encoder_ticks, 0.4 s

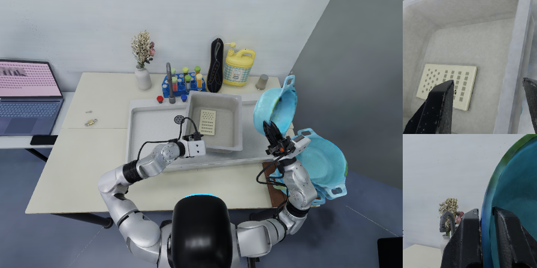R joints -23 -53 -48 -29 87 47 5, 297 -210 390, 82 44 36, 49 -87 -8, 7. L joints -78 53 -44 -26 -40 50 -25, 328 -26 220, 48 -72 -50, -80 -13 -58, 44. Camera -21 27 868, 51 -7 -86, -4 -100 5
1788,1446,1506,1716,3039,2583,2104,7,1158,2652,1543,1751,1593,2622,1761,44

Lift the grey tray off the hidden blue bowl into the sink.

1857,1283,1285,1784,3042,2682,2180,0,1004,2605,1447,1846,1611,2673,1607,45
